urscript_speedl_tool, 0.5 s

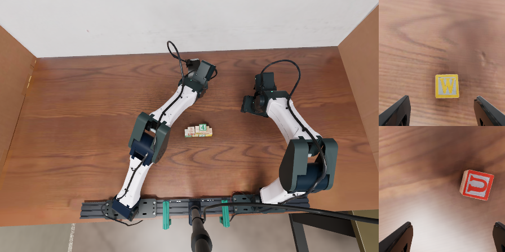R 268 782 354, 6 95 31, 97 1 -23, 65. L 12 778 497, -9 73 68, 99 -3 16, 54. Camera 864, -1 94 33, 100 1 0

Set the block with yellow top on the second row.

speedl(in_tool([0.014, 0.010, 0.003, -0.05, 0.01, 0.13]), a=5) # right
rq_move(79) # right
speedl(in_tool([0.000, 0.001, 0.001, 0.01, 0.00, 0.01]), a=5) # left
rq_move(111) # left
